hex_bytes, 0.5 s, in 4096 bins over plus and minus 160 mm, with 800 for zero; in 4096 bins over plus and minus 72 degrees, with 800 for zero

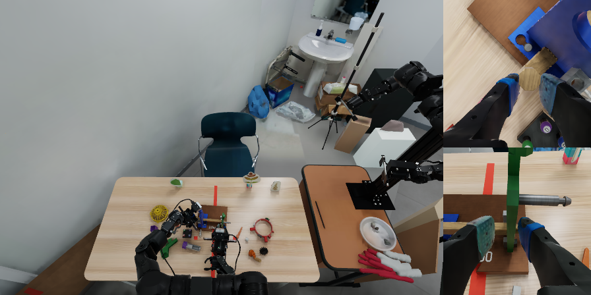R -8 1172 397, 8 26 96, 100 -1 -8, 19. L -157 1212 452, 36 88 33, 65 2 -76, 18. Camera 1273, -1 78 62, 100 1 0

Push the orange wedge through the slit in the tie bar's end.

5F7BB260193858975D9C5800800800800800800FFF
